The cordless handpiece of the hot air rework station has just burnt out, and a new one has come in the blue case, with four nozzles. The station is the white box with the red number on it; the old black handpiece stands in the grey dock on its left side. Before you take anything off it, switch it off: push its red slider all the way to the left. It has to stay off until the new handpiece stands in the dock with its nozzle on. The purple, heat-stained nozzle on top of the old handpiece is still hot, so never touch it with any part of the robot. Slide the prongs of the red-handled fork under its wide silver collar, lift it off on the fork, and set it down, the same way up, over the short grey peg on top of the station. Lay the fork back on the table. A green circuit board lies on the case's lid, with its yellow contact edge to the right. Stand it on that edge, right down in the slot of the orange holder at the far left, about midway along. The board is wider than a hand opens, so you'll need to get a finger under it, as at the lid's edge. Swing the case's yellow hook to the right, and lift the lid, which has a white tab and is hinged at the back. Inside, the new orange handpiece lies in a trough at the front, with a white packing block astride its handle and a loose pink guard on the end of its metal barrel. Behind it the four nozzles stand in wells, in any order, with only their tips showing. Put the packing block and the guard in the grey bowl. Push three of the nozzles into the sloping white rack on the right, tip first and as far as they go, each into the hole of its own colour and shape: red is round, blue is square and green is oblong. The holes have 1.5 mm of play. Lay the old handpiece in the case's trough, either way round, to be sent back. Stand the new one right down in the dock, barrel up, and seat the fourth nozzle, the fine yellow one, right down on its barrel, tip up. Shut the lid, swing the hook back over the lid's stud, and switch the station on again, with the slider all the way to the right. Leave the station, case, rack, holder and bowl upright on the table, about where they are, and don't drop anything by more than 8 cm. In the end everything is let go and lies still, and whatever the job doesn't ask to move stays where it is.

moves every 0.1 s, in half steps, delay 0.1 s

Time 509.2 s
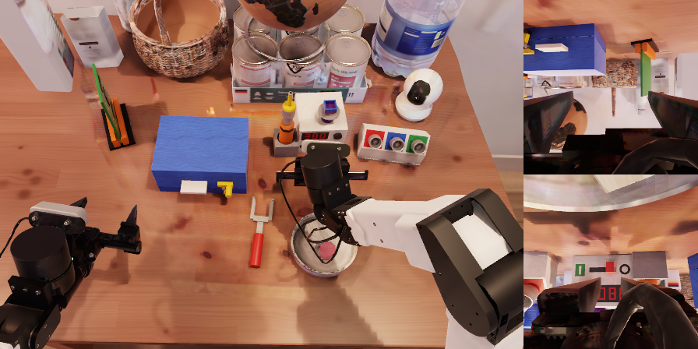C560 R531686365505553585400507502025 L437666329512544589401499514086

hold
hold
R501510516
R501520530
R501520538
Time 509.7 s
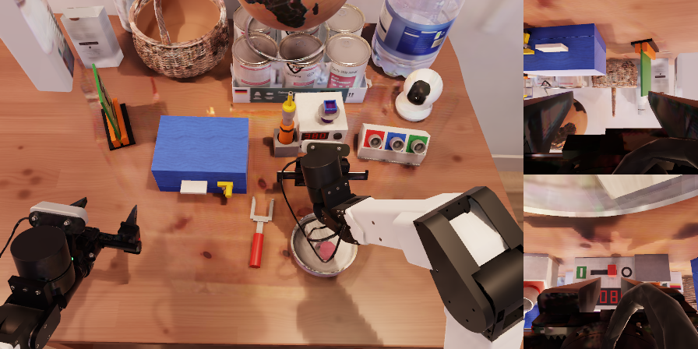C560 R531688366506554584400508502025 L437666329512544589401499514086

R496514540
R506504527
R517498515
R534494509
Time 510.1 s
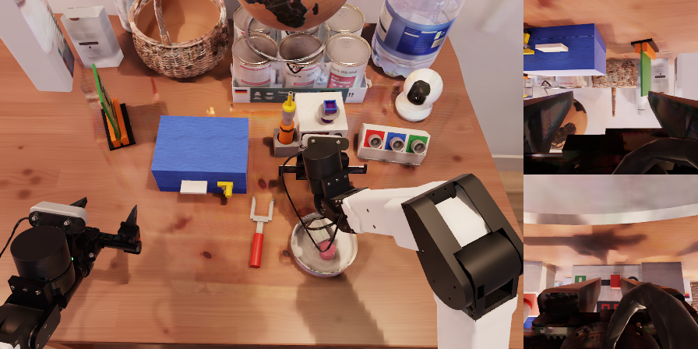C560 R533691371506554584400508502025 L437666329512544589401499514086

R548494507
R548494507
R539494507
R513492505
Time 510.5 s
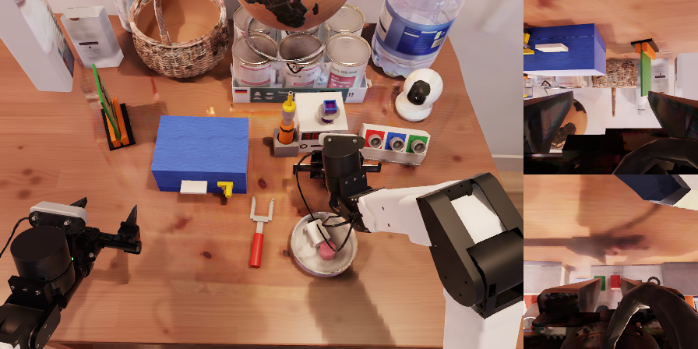C560 R539692372504554584400507501025 L437666329512544589401499514086

R500492503504506499500
R501494504503508497500
R501494504503506497500
R501494504
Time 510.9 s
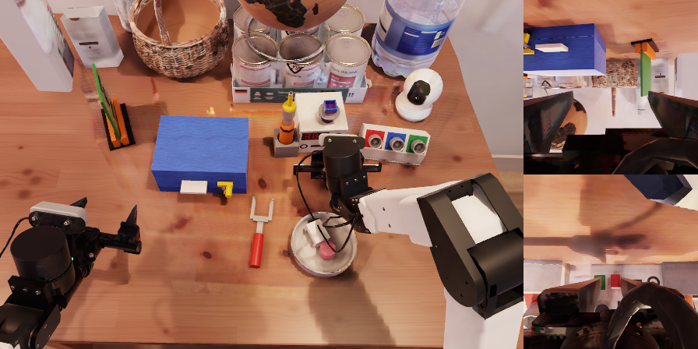C560 R539691372505554584400508501025 L437666329512544589401499514086

R503494503
R501494504
R501494504
R501496504
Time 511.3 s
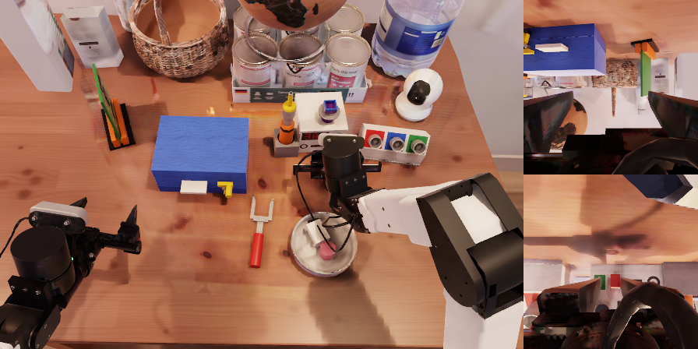C560 R539691372506554584400509501025 L437666329512544589401499514086

R503496503
R503498503
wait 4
R497488486
R495478469
R506454436503492500521
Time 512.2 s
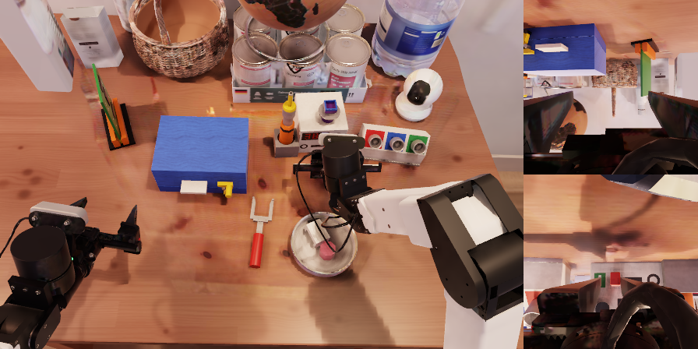C560 R540689370507552585400508503025 L437666329512544589401499514086

R515442411501482501521
R528428404504466502540
R538424406508456500540
R529446429507462499530
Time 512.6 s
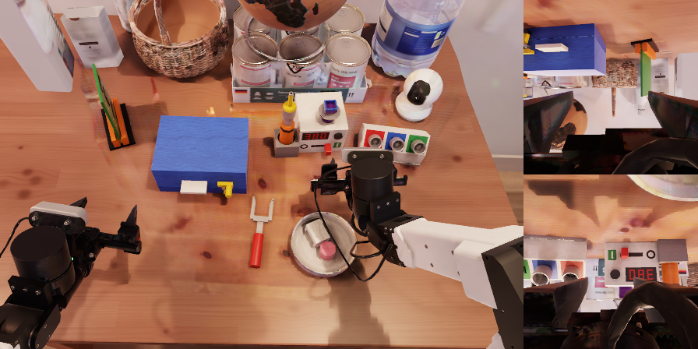C560 R549674354496548588401507492076 L437666329512544589401499514086

R507468449503470500511
R492494469496478498500
R488504481496486498500
R486508488496490498500
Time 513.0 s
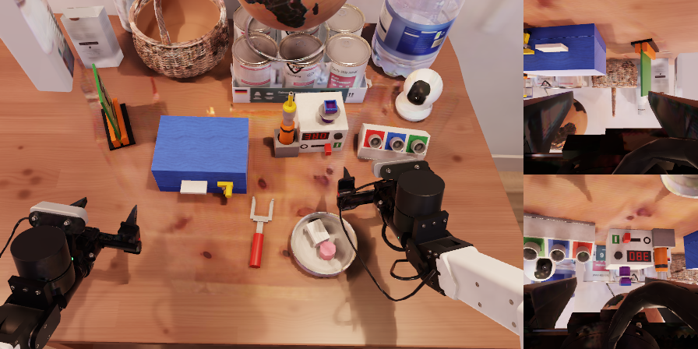C560 R551669349488545588402507483086 L437666329512544589401499514086

R488506490497492500500
R486506491497492500500
R486506491497492500500
R489504494499492501500
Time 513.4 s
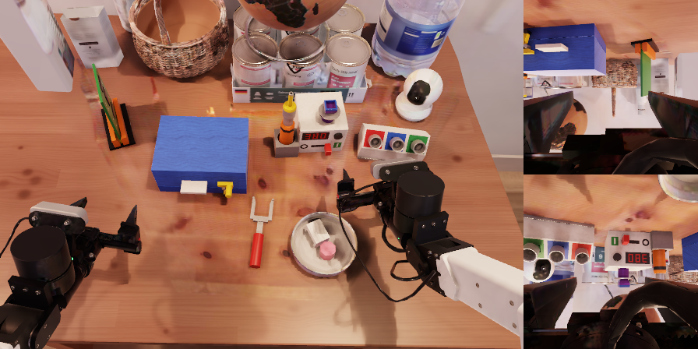C560 R551669349487546588402508481086 L437666329512544589401499514086

R493502496
hold
hold
hold
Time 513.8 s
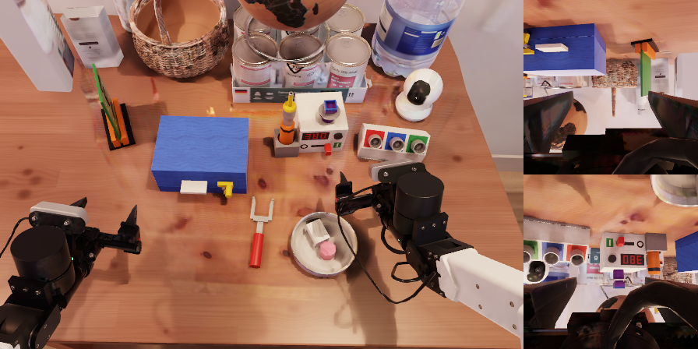C560 R550670348484547587403507478086 L437666329512544589401499514086

hold
hold
hold
hold
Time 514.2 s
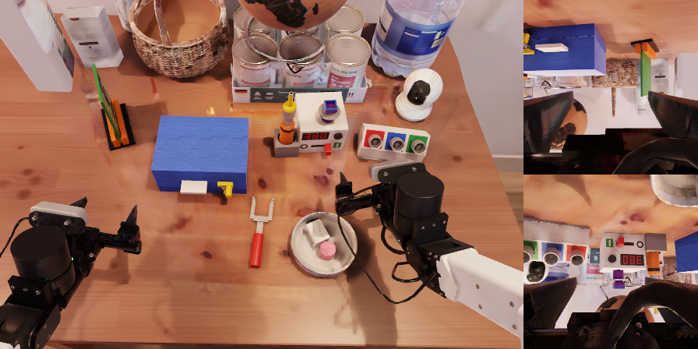C560 R550670348484547587403507478086 L437666329512544589401499514086

hold
hold
hold
hold
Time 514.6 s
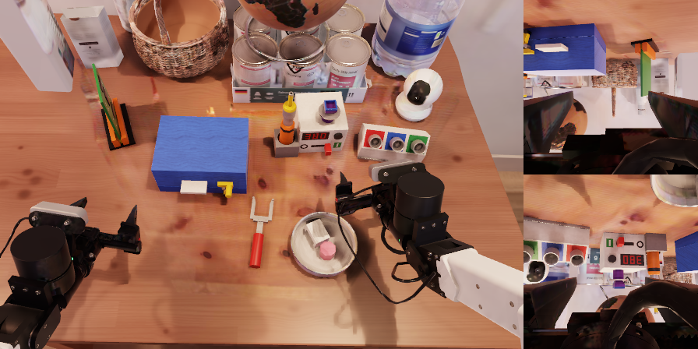C560 R550670348484546587403507478086 L437666329512544589401499514086

hold
hold
hold
hold
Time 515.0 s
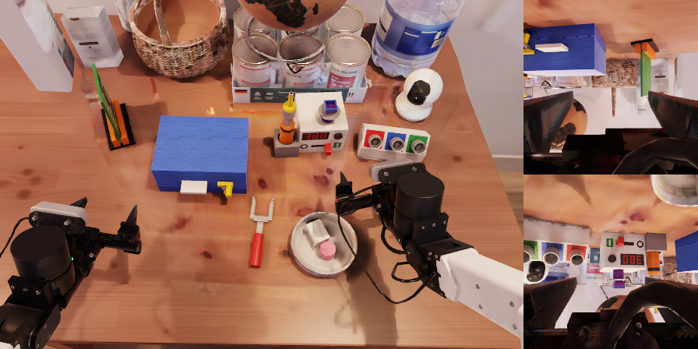C560 R550670348484546587403507478086 L437666329512544589401499514086

done
